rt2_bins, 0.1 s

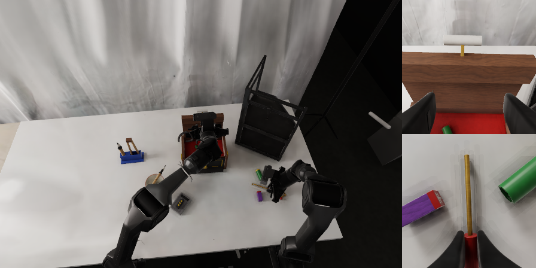R 270 -301 16, 8 29 -95, 89 -44 -6, 13. L 471 -37 243, 83 -2 -56, -2 -100 1, 67. Camera -121 25 1057, 56 -4 -82, -9 -100 -1

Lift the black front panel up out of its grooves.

0 128 128 128 128 128 128 255 120 127 119 128 132 127 105
